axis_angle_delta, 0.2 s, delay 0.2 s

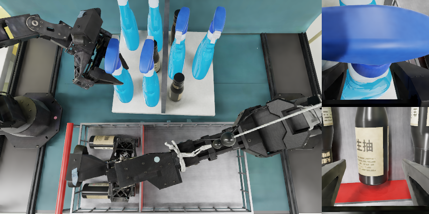R -158 122 115, 2 24 -97, 100 -5 1, 63. L 87 117 229, -21 -74 -64, -97 22 7, 45. Camera -140 5 688, 28 1 -96, 0 -100 0

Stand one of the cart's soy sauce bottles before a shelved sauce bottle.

right position: -0.3 0.7 0.3; rotation: 0.96 -0.02 0.26 1.4; gripper: 6.4
left gripper: 0.1
